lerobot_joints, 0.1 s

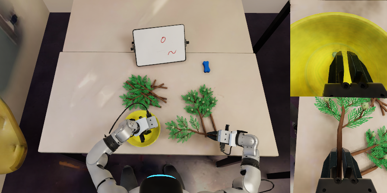R joints -31 -65 28 42 38 -33 81, 283 -229 71, 26 79 -56, 96 -14 25, 8. L joints -58 43 -47 -2 -35 60 -41, 305 43 32, 16 -49 -86, -94 -34 2, 9. Camera 59 41 1008, 40 3 -92, 3 -100 -1
{"right_j1.pos": -30.6, "right_j2.pos": -65.5, "right_j3.pos": 27.9, "right_j4.pos": 41.6, "right_j5.pos": 38.2, "right_j6.pos": -33.3, "right_j7.pos": 80.6, "right_grip.pos": 10, "left_j1.pos": -58.2, "left_j2.pos": 43.0, "left_j3.pos": -47.4, "left_j4.pos": -1.9, "left_j5.pos": -35.0, "left_j6.pos": 60.1, "left_j7.pos": -41.1, "left_grip.pos": 12}

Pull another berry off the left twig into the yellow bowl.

{"right_j1.pos": -30.6, "right_j2.pos": -65.5, "right_j3.pos": 27.9, "right_j4.pos": 41.6, "right_j5.pos": 38.2, "right_j6.pos": -33.3, "right_j7.pos": 80.6, "right_grip.pos": 0, "left_j1.pos": -58.2, "left_j2.pos": 43.0, "left_j3.pos": -47.4, "left_j4.pos": -1.9, "left_j5.pos": -35.0, "left_j6.pos": 60.0, "left_j7.pos": -41.1, "left_grip.pos": 12}
